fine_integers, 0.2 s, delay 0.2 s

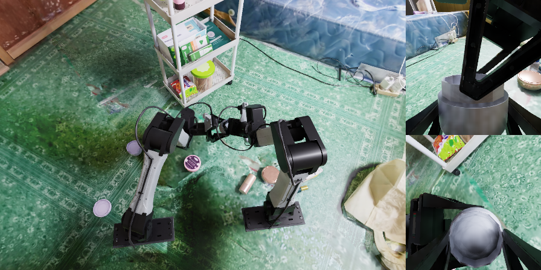R 385 -143 196, 62 39 -68, 2 -87 -48, 59. L 394 -123 164, -1 -99 -11, -99 3 -12, 64. Camera -114 14 1070, 47 -3 -88, -11 -99 -2
38529,-14285,19588,-24991,1980,-8806,5887,39372,-12318,16444,12106,-13875,12326,6443

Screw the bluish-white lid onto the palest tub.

38476,-14521,20219,-24958,1965,-8879,9774,39507,-12305,16412,12245,-13733,12287,2403
